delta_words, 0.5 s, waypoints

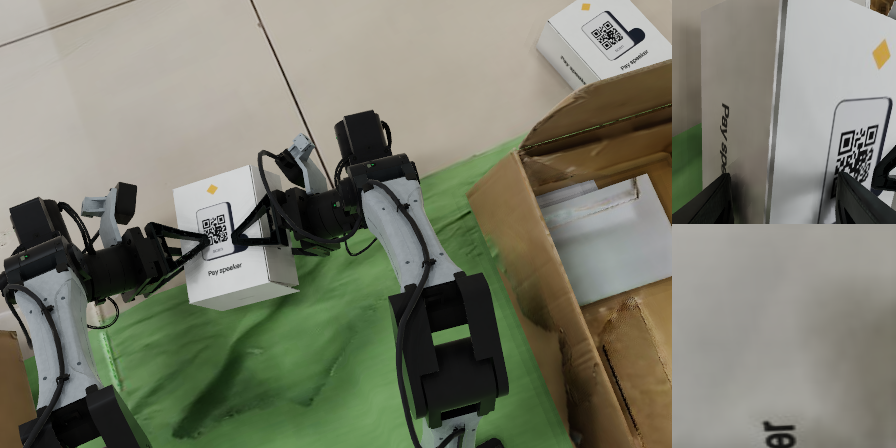R -99 1141 337, -88 44 -17, 43 90 11, 75. L -183 1145 326, 80 45 38, 45 -89 11, 51. Camera 1262, 0 95 30, 100 0 0

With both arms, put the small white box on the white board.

R right 20 up 102 near 20 tipnear 3 cw 1 tipleft 2 close 40 L right 29 up 104 near 13 tipaway 1 cw 1 tipright 3 close 2
